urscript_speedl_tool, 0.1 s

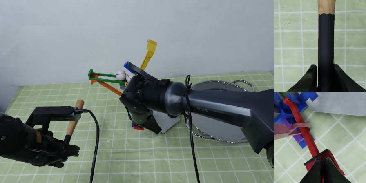R -15 456 321, -2 94 33, 70 25 -67, 0. L -219 400 188, 0 96 26, 100 1 -3, 15. Camera 547, -5 70 71, 100 7 0

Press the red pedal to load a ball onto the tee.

speedl(in_tool([-0.011, 0.006, 0.019, 0.00, 0.00, 0.00]), a=5) # right
rq_move(255) # right
speedl(in_tool([0.000, 0.000, 0.000, 0.00, 0.00, 0.00]), a=5) # left
rq_move(255) # left
